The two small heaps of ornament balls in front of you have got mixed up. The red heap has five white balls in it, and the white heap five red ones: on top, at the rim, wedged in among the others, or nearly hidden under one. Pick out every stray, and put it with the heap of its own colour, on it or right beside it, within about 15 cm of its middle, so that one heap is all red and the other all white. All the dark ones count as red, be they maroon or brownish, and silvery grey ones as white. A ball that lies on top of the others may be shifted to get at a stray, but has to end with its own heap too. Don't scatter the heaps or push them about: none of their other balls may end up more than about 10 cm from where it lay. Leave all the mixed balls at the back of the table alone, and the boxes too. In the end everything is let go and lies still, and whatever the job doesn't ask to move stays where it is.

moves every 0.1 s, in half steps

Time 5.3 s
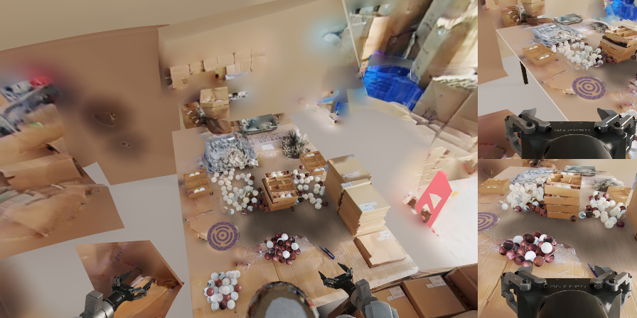C545 R597781351474557578594498534102e602742204 L398745331526559576595497470102e412711190

R493502507496500499460 L510508501498500500460
R486504514492498497460 L518516502498500500460
R478500519494496497460e552498526 L524518501498500500460e502460488
R480500519493496495472e556492525 L524518501498498500473e500446488
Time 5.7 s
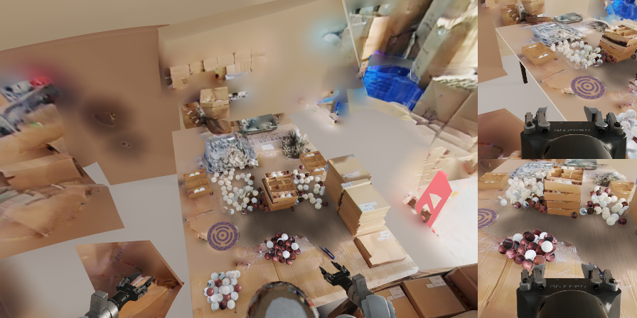C545 R595782353475562574594498534058e609742208 L401748331526559576596496471057e412708189

R481506510491496495484 L522520497496500500485
R480500515494496497493 L524518499496500500493
R480504515492496497500 L522518501494498503500e494458497
R479510511489496495500e620414554 L526518501494500501500e492448499
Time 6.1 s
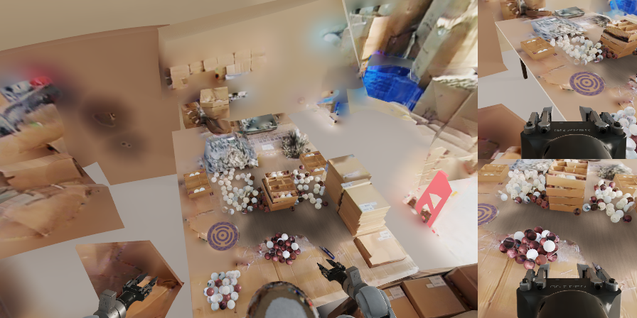C545 R592782357476566571594498534047e626733215 L405752331524562574596496472046e412701188

R479510511489496493500e603422564 L526520499494502501500
R479510507491494493500 L520516499496500500500
R479508509491494495500 L522516501494498501500
R479506513492496497500e563448571 L524518501494498503500e491474505
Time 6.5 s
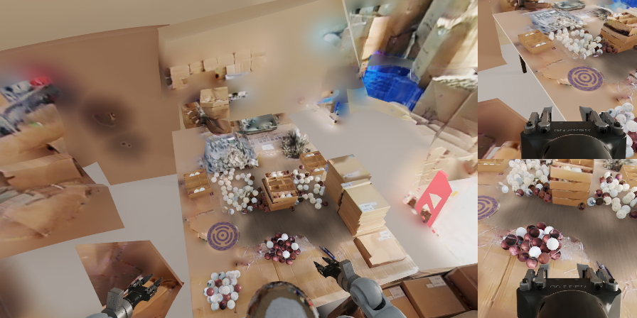C545 R588783359476571566593497536047e642722227 L409755331523565572596496473046e411698189

R482506514491496495500 L529518502494500501500e489468505
R483510512489496495500 L528520499492500501500
R486506514491498495500e541458571 L522516499494500501500
R488504516493498495500e537456574 L524516501494500501500
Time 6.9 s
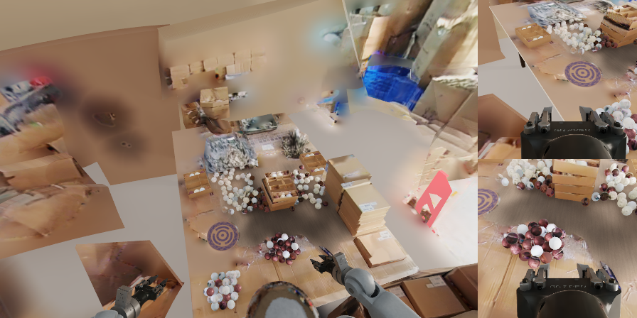C545 R584784363478576561593497538047e652712244 L414759331521569569597496474046e408694190

R484506514491496495500 L524518501492498501500
R484508514491496495500 L528518500492498501500e482480514
R484504518491496495500 L529518502492500501500e480474517
R486504516494498497500e521436584 L524516501492500503500
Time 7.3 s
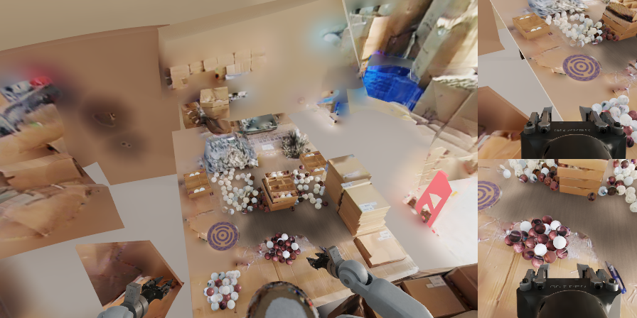C545 R581786365478580556592497539047e656706258 L418763332520573566597495476046e405692193

R488504518493498495500e517428589 L522514501492498503500
R487510512489496493500 L526516499492498501500
R486506518491496495500 L526518501492500501500e476484521
R486504520493498495500 L526518501492500501500e473478526
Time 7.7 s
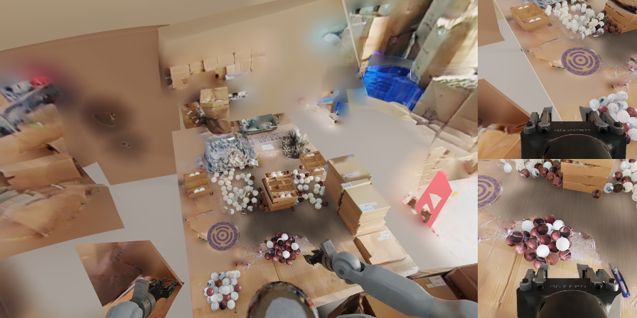C545 R578787368480584550591498541047e658692275 L422766332518577562597495478046e401691197

R490504515493498495500 L522516501492500501500
R490506513493498495500 L522516501492498503500
R488506516491498495500 L522516501492498503500
R486506518491498493500 L528518499490500501500
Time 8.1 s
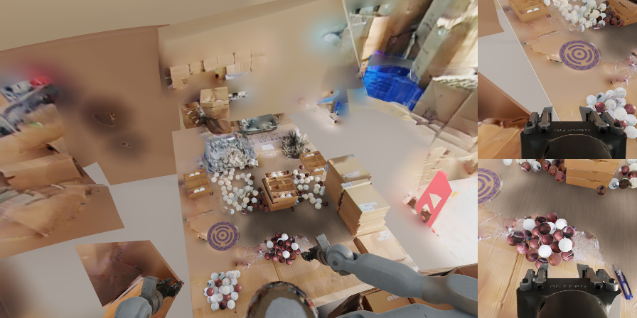C545 R575788370482588544591497542047e655682290 L427770332516580557598494480046e396687203

R486506520493498495500 L524518499490498503500
R488506516493496495500 L520516499490498503500
R488506516491498495500e466448563 L522514499490500501500
R486504518491498495500e460442567 L520516499490500503500
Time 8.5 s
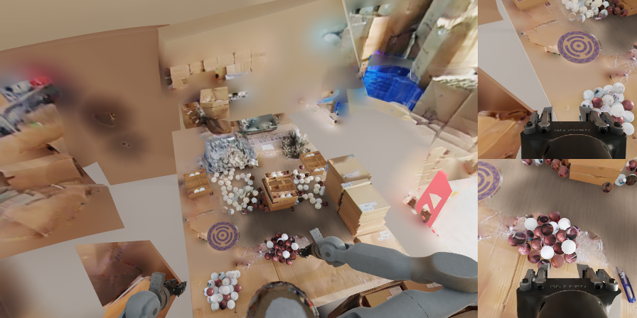C545 R572789374484591538590497544047e648673304 L431774332513585551598495483046e388683213

R488504520493498495500 L524518499490498503500
R486504520491498495500 L526518499488498501500
R486504516492498497500e462464547 L524516499490500501500
R486504518494498497500e458460548 L520516499488500501500
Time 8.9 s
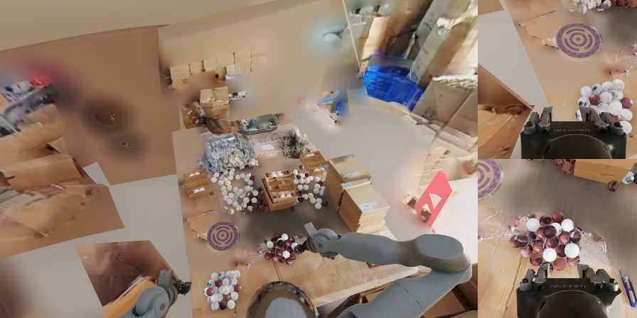C545 R569790376486593533589498545047e642667313 L435777332511588547599495485046e384684220

R497504510 L514510498490500501500
R501500508 L506502499
hold
hold
hold
L500500500500500500500
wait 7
R493502507496500499500 L510508499494498501500
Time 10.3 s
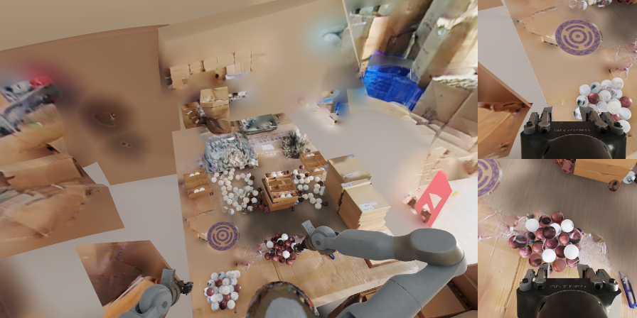C545 R568790377487594531589498545047e639664316 L437778332511589545599495487046e382685224

R493502507 L510508499494498501500
R497500506 L506502503
L498498502
hold
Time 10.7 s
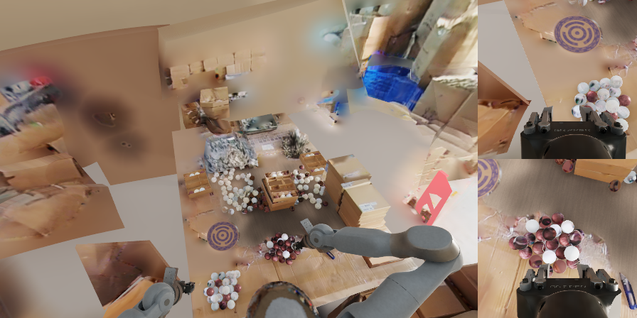C545 R568790378487594530589498545047e637663318 L438779332511590543599495487046e381686228

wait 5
R494502503498498498500 L509506505498500498500
R491504507496498497500 L517512510495500495500
R489504511 L520514516495498495500
R490504513496498497500e458468532 L518516516495496495500e488528534
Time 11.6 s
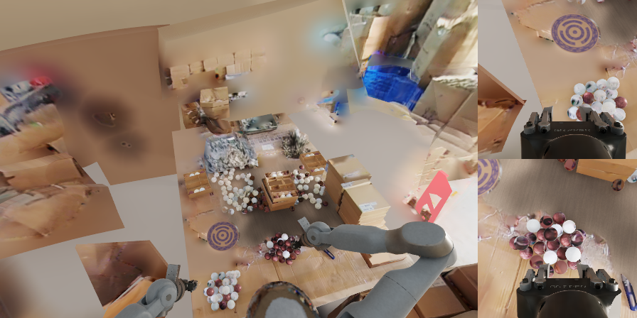C545 R566791379488596527589498546047e634662321 L441781334513590541599491488046e378687233

R489504509494498497500e450462534 L522514513497498494500e490530532
R498500514 L516510512497500494500
R496502513496500497500 L517512510496498497500
R491504511494500497500e457476528 L519516510494498497500
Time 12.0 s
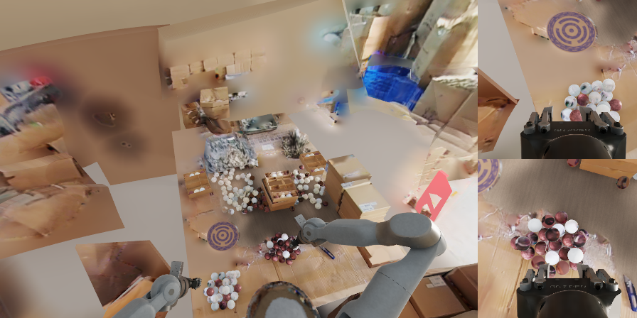C545 R564792381490597523588498547047e627658327 L445784336516591538599488489046e376691240

R488504516496498497500e449472529 L523518509493500495500e491516543
R494504515495498495500 L517518510494498497500e493516543
R494502515496500497500 L517516510494496497500
R490504513494500497500 L519518508492498497500
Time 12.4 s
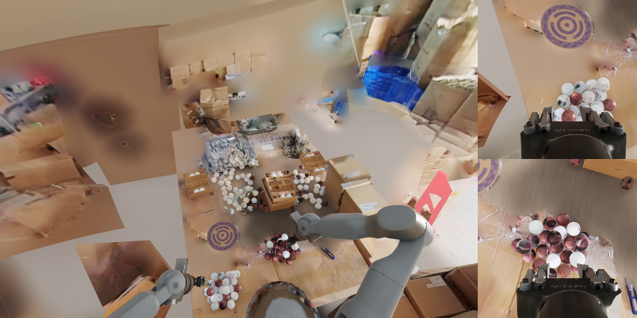C545 R562793383492598519588498547047e619654332 L450787337518593533598484491046e375693249

R488506514494498497500e441476528 L517520506490498499500
R484506516494498497500e431472529 L517520506490498501500
R494504519495498493500 L519522504490498501500
R496502515 L512516502494498501500
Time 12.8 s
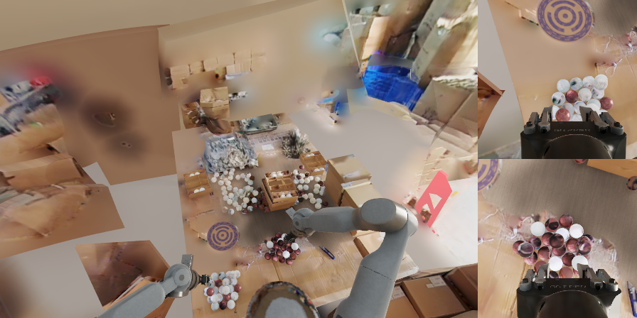C545 R559794386494599514587498549047e608651337 L454791338517595527598484494046e374693261

R491506511496498499500 L510516501492498501500
R489508509492498497500e438484520 L512520497488498503500
R488506516494500497500e424478522 L510520499490500503500
R494504519497498494500 L510518499490500503500e507480554
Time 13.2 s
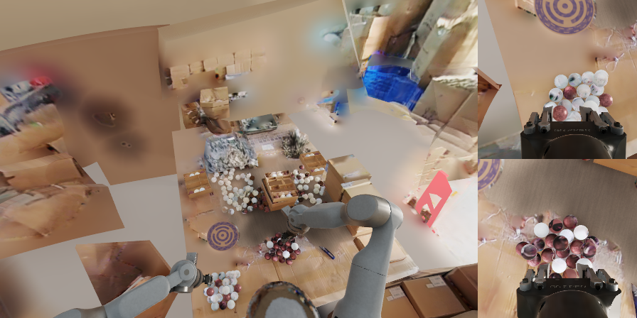C545 R557796387495599509587499549047e599650340 L457794337516597520599485496046e375692270

R498504516498498496500 L508516499492498503500e508476549
R493506509496500497500 L502512500493498505500
R491506509496500497500e453496514 L501514494491498507500
R489506511496498497500e449496512 L502512498493500507500
